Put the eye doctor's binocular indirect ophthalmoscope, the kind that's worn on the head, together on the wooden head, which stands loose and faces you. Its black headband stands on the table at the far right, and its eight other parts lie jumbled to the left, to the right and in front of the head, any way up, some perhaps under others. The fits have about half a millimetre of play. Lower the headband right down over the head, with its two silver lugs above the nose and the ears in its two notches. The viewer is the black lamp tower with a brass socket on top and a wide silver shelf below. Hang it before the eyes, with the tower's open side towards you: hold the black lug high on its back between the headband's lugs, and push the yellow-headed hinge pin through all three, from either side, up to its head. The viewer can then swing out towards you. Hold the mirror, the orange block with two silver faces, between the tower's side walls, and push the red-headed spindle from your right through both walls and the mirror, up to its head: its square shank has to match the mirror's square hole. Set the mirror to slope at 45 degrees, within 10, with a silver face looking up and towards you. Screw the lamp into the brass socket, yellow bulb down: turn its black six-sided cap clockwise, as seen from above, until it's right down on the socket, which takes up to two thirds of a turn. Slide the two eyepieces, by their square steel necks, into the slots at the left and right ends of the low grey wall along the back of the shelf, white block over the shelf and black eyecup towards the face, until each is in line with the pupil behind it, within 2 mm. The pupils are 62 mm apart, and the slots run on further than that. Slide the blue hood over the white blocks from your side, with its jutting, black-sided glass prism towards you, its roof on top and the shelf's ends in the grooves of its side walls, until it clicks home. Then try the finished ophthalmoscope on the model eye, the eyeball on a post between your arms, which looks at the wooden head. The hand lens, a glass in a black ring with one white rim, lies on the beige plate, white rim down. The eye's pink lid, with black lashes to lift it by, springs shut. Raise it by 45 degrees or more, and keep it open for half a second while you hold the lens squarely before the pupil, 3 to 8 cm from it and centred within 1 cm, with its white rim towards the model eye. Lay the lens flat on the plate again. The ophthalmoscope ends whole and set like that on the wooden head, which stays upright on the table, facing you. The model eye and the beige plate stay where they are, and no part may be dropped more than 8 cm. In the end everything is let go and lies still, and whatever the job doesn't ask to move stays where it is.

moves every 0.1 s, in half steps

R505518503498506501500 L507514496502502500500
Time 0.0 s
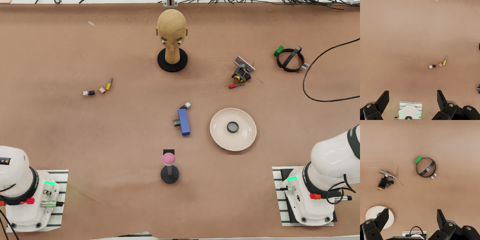C565 R624668450507599486600493503089e629603341 L370658435503599485599499511088e368600329

R511534507497512505500 L514528493504502499500
R524572514493526511500 L530560484511504498500
R532606520490540516500 L548584472515506497500
R541640528485552521500 L566610454521508497500
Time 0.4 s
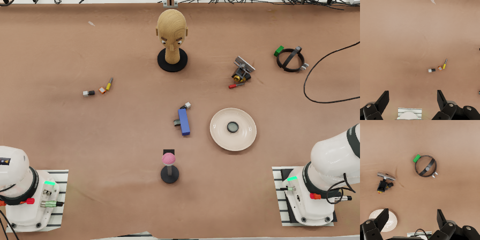C565 R628677451502598482600496491089e630605345 L373667437502599489600499508088e369599326

R548662532480560522500 L578628438525510498500
R549674536477564521460 L584638429528510496460
R549676538475566521460 L584644423528510496460
R544666541473564518460 L582644422530508497460
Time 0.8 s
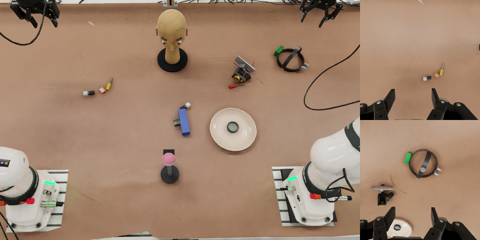C565 R637704454486595472592503461062e635612357 L386688431503600502600497501063e370596315

R541654544474562516473 L579642426530508497460
R532626547476552515489 L578640430530506497470
R526602545479544512500 L577638434530506497477
R518570539484534509500 L576638438530506497489
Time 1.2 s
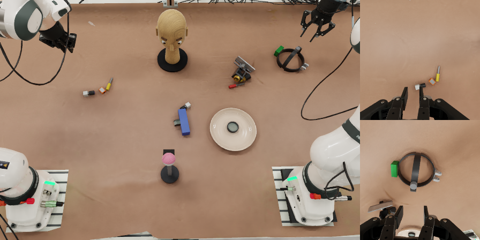C565 R644727457472590466579501439042e640625370 L398711424504599516600497495025e372596309

R509544531486526507500 L578636440529508499500
R503520523490518506500 L577636444527508500500
R498506518492514506500 L577640450527508500500
R495494513495510505500 L575638458525508500500
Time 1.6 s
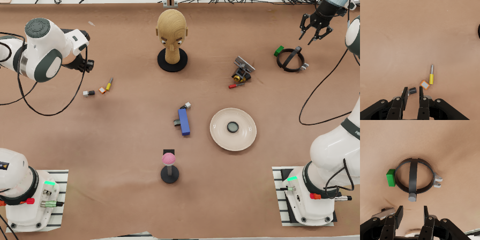C565 R645733460468588464575499433042e642631375 L409732415504595531599499490025e374597313

R494490509497508505500 L572634463523508499500
R494488507497506505500 L557612476517506498500e500540640
R494490507497506505500 L540584489515504497500e500536615
R494490507497506503500 L541584491515504497500e509540613
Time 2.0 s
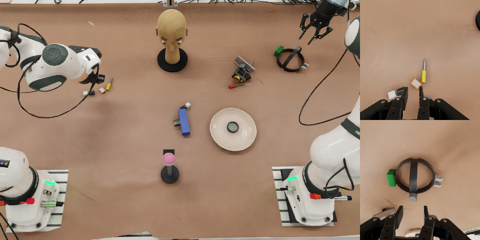C565 R645732460468587463574499433042e642632375 L416743411504593537599501487025e375599325

R494492507497506503500 L537580492515504497500e515540604
R497494505 L537580490513504497500e521540595
R499498504 L534570494509504496500e522536581
L531556499507504497500e522532565
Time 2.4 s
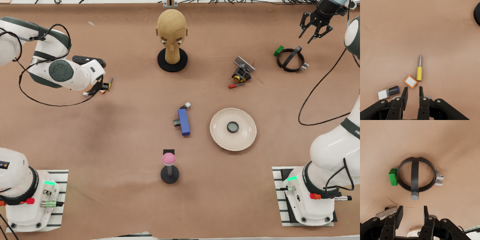C565 R645731461466586463572500431042e643633376 L419752408506591541599500485025e376603334

L522536509
L515516516
L504502517
L498496516
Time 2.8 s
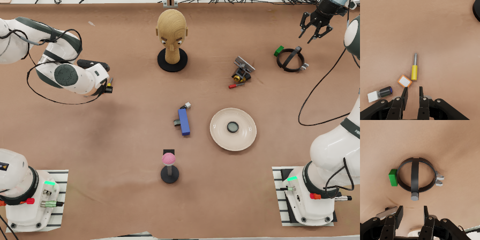C565 R645732461465586463572500431042e643634376 L421756408507591541599500484025e378605339

L499494512
L502496511
L503496507
L503498505
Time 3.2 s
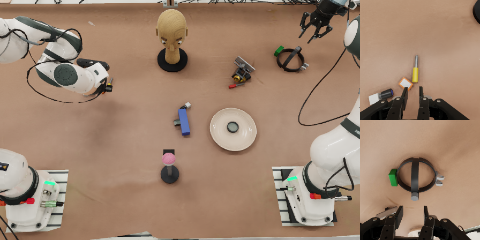C565 R645732461465586463572500431042e643634376 L421755409507590542599500485025e378605339

hold
hold
hold
hold
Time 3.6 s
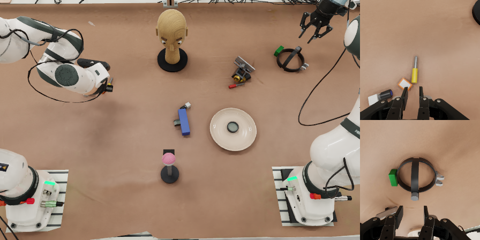C565 R645732461465586463572500431042e643634376 L421755410506590543599500485025e378605339

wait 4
R498512500 L503506515500502500500
R496526499 L505514532500504500500
R495542497 L509522549500506500500
R495556497 L510534562498508500500
R493560496 L511544552498508500500
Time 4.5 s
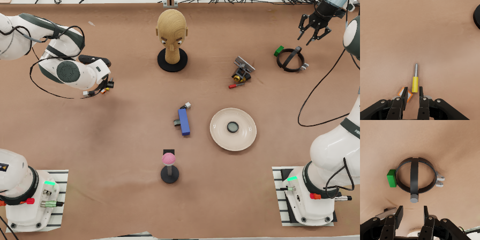C565 R644735460466586462572499431042e643634377 L422756416507589544599501483025e378607343

R493558496 L509550541496508499500
R491550496 L507548522496506499500
R489542495 L506542512
R491534496 L501532502
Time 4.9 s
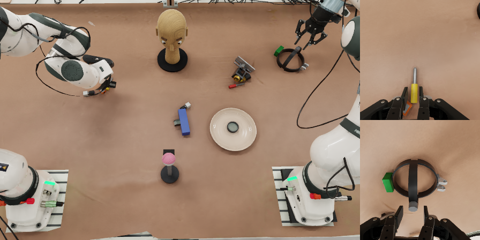C565 R643741459466586462572498431042e642635377 L422762419508590543598501480025e379612350

R491528496 L500524500
R494522499 L501514496
R496516499506498501500 L501510494
R498512501506498501500 L501506494
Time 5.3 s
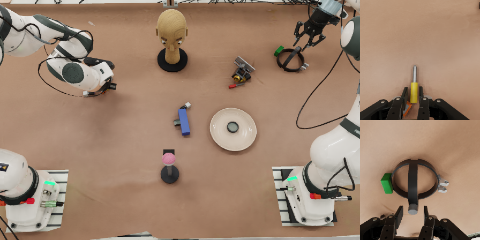C565 R642743459466586462572498430042e642635378 L422765419508590543598501480025e380613351

R498510501506498501500 L501504496
R498510500
R498510500
R497506497
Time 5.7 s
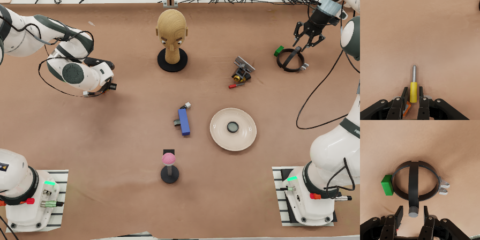C565 R642744459466587463572499430042e642635377 L423765419508590543598501480025e380613351

R497502497
R497496497 L499504498
R499494498
R500494498
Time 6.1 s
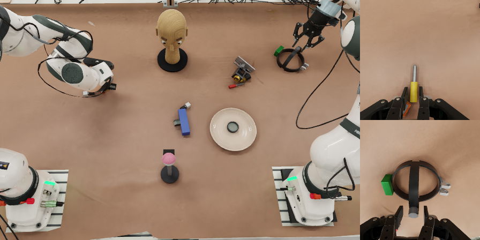C565 R642745459466587464572500431042e642635377 L422765418508590543598500481025e378614352

hold
hold
hold
hold
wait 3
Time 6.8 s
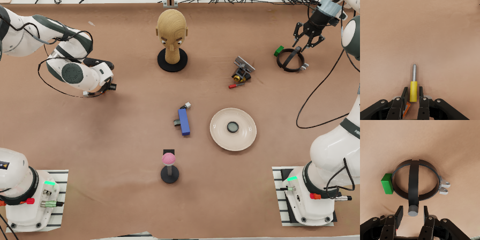C565 R642744458466587464572500431042e642634377 L422765418508590543598500481025e378614352

R501502502500500500460 L500498502500500500476
R501502502500500500460 L500498500500500500476
R501502502500500500460 L500498500500500500477
R501502502500500500477 L500498500500500500488
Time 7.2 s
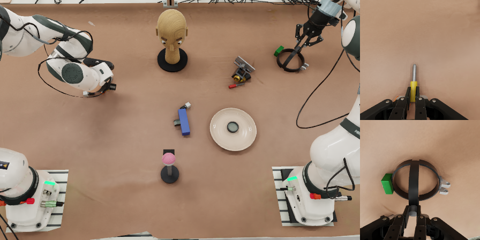C565 R642744458466587464572500431018e642634377 L422765418508590543598500481012e378614352

R501502502500500500482 L500498500500500500488
R501502502500500500482 L500498500500500500488
R501502502500500500482
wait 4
R500484502 L500482500
R500466502 L500464500
R495434503 L501434502498502501490
R492404500 L502408499494502501490
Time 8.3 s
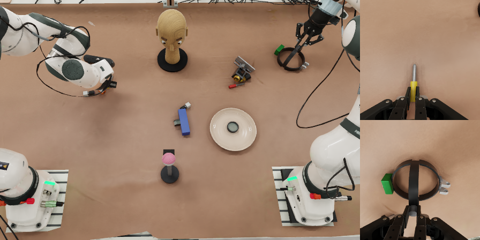C565 R642742460466587465573501431018e642633376 L424762420508591541598500480012e378612350

R470376495498504500490 L505410497491504502490
R473394492 L498422489489506504490
R476424488496506499490 L490442479487506503490
R466424488497508497490 L492452482482508506490
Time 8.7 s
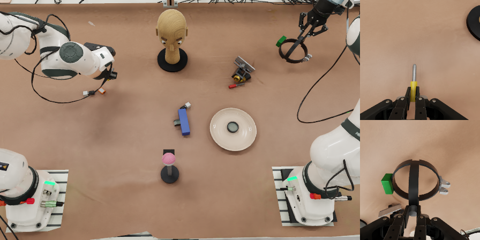C565 R640729461465587466572502431018e641629373 L426751423509593536597499478012e377607342

R471448485495506497490 L488458479476508507490
R434420485495512497490 L495452495465514510490
R440430484495510497490 L501456494467514509490
R414402482497514497490 L516442510454522512490
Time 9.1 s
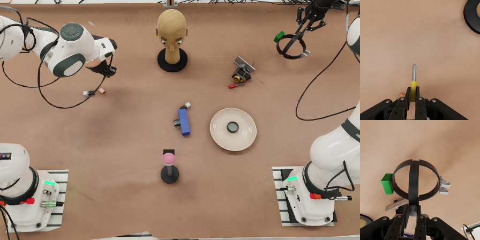C565 R634722462465588467570501428019e639626371 L426745421506598520596500472012e374604337

R394382479497518497490 L543414537461532509490
R372362476497522497490 L568386559464544504490
R358354473497524497490 L584382571483546476490
R353354470497526495490 L585396567493544449490
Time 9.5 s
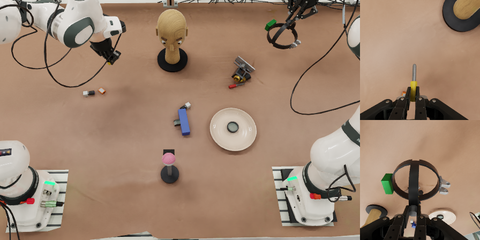C565 R616704463463588471563501422019e634619366 L435728428508599506588496452012e373604337

R353364470497526497490 L562430553499536432490
R353372470497528497490 L534454541500526428490
R351382471497528497490 L523470534502518437490
R350390473497530497490 L521478525502512445490
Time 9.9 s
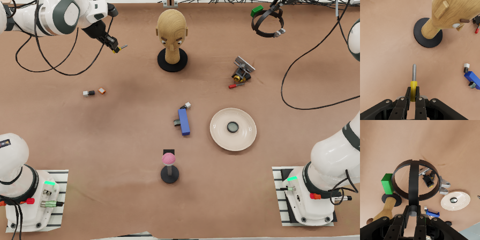C565 R593686461460589476553501415019e628613359 L440718434540592502574470440012e367604338

R344396480498530500490 L523484516502508457490
R343400488500530500490 L526486510502506466490
R338408491500532500490 L521488507502504474490
R335414495500532500490 L517490506501502480490
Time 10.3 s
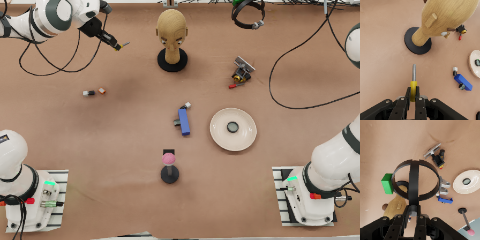C565 R568673459457589482540501408019e623611354 L442717435553585501566460437012e361606341

R328424497498532500490 L513492505501500486490
R326430497498534501490 L509492506500498490490
R321444500498534501490 L509492506500498490490
R320456505500534502490 L507492506500498492490
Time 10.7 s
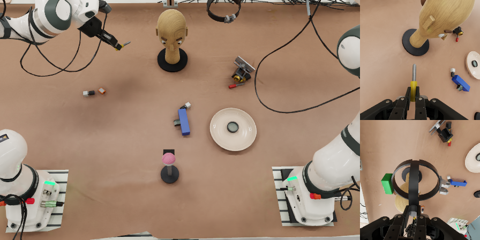C565 R542663458454588489525501403019e616611353 L443716435555583501565458436012e360606341

R317474511498534501490 L505494505499498494490
R316486515498534501490 L501498504
R324500517498532501490
R333510519500530500490
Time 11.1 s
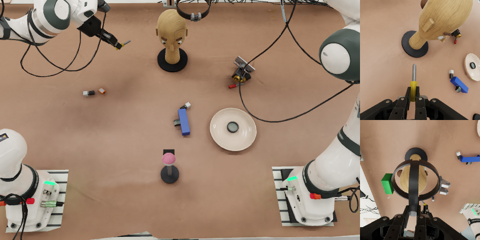C565 R514661457449586494510499400019e607615356 L443716436557582501564456437012e359607342

R368522519502524499490
R397528519503520497490
R436538518503514495490
R465546517503512495490
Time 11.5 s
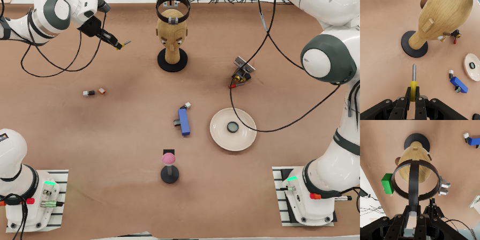C565 R498667457448585498502498400019e600621359 L443716436558582501564456437012e358607342

R486552515503508495490
R496556509504506493490
R500554502504504493490
R501550496504502493490
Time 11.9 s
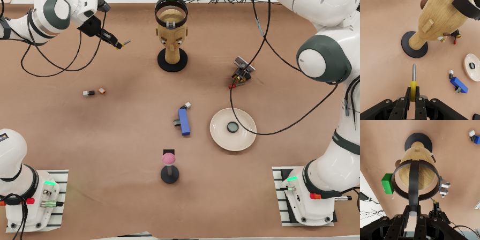C565 R496675460448585499499498400019e599623361 L443716436558582501564456437012e358607342

R501536494503502495490
R500526492505500495490
R500512492505498495490
R500502490505498495490
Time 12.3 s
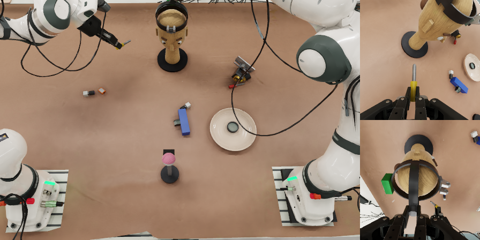C565 R496680460449586499498498400019e599623361 L443716436558582501564456437012e358607342

R500496490505498495490
R500494492505498497490
R500494490505498497490
R500494490503498495490
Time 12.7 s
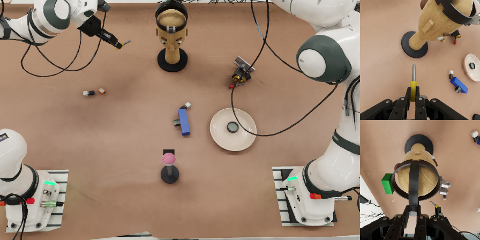C565 R496680460448586499498498400019e599623360 L443716436558582501564456437012e358607342

R500494490
R504496491
R505496495
R507498497
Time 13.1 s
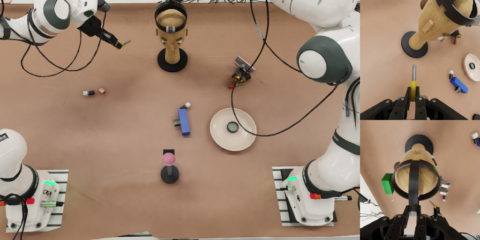C565 R496679459450586500500500400019e598623360 L443716436558582501564456437012e358607342

R508500500
R506502499
R504504501
R504502501
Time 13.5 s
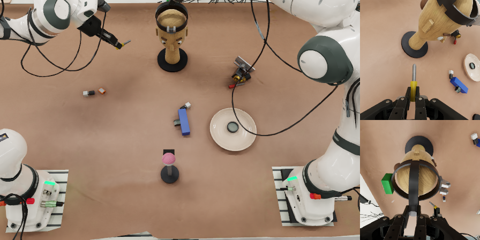C565 R496679459450587500499500400019e599622359 L443716436558582501564456437012e358607342

hold
hold
hold
hold
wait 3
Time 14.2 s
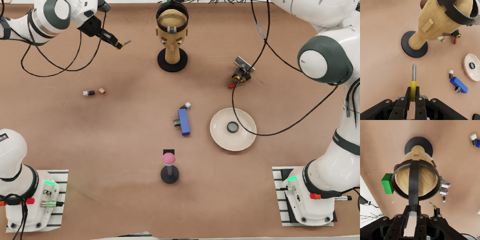C565 R497680459451587500499499400019e599622359 L443716436558582501564456437012e358607342

hold
R496510501
R494522501502500500490
R494532501
R493540503
R495544503
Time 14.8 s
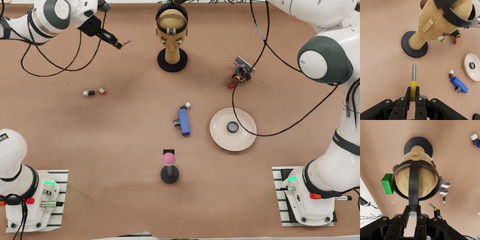C565 R496682459451587500498499400019e598622359 L443716436557582501564456437012e359607342

R497544503
R498544501
R496544501
R496540501
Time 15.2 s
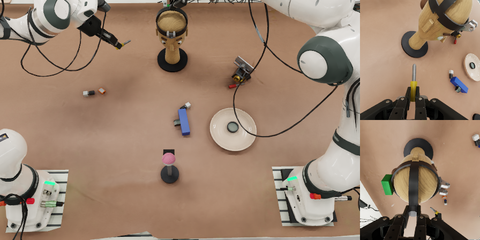C565 R497686459451587501497499400019e598622359 L443716436557582501564456437012e359607342

R494536501503496503490
R493532503503494503490
R493530503503496503490
R493524503501496504490
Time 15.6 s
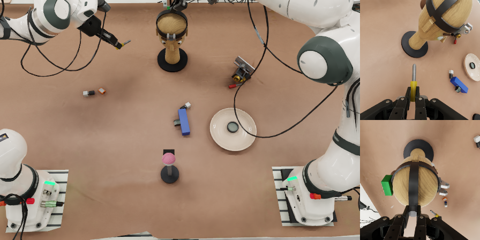C565 R497689458452588501498500400019e598622359 L443716436557582501564456437012e359607342

R491520502
R493518503501496504522
R493518503501496504522
R493518503501496504522
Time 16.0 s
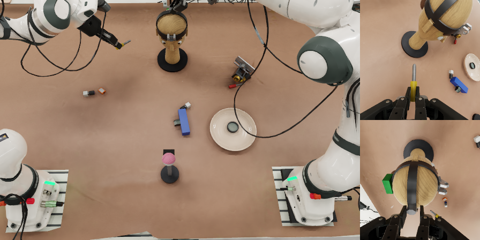C565 R497689458452588501498500400035e598622359 L443716436557582501564456437012e359607342

R493518503501496504512
R491514504
R491510504
R491504504
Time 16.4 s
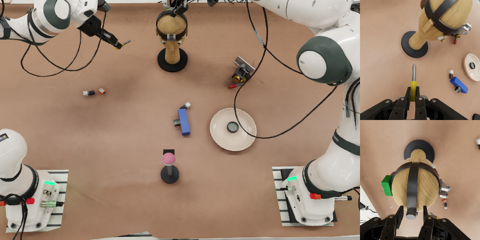C565 R497692459452588501500501400041e598623359 L443716436557582501564456437012e359607342

R491498502
R494496501
R496494501
R498494501
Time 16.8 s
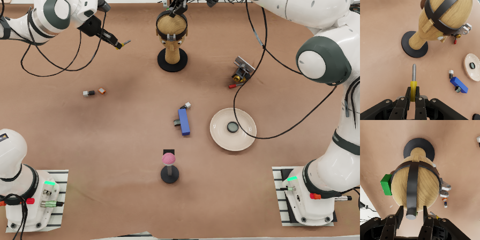C565 R496692459451587501500501400041e598623360 L443716436557582501564456437012e359607342

R498496501
R500496502
R500496502
hold
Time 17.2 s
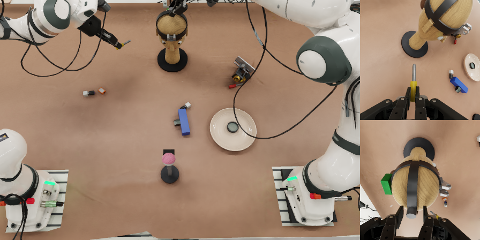C565 R496691459450587501499501400041e598623360 L443716436557582501564456437012e359607342

hold
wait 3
R502500500496500499500
R501498502494500499500
R503496503492500500500
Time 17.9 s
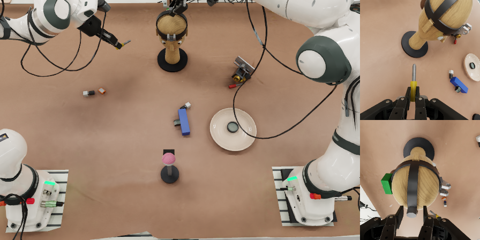C565 R496691459450587500500500400041e598623360 L443716436557582501564456437012e359607342

R503494505492500500500
R501496504494500501460
R500498502496502499460
R498500500498502500462
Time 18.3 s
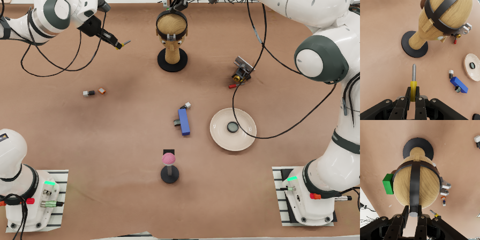C565 R497690460450587498500498400020e598625362 L443716436557582501564456437012e359607342

R497500497498502500479
R498500500498502500482
R498500500498502500482
R498500500498502500482
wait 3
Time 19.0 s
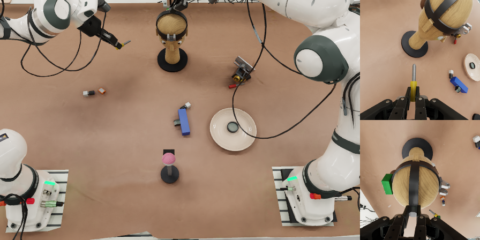C565 R497690459450587497501497400018e598625362 L443716436557582501564456437012e359607342

hold
R498492500
R498482500
R498476501
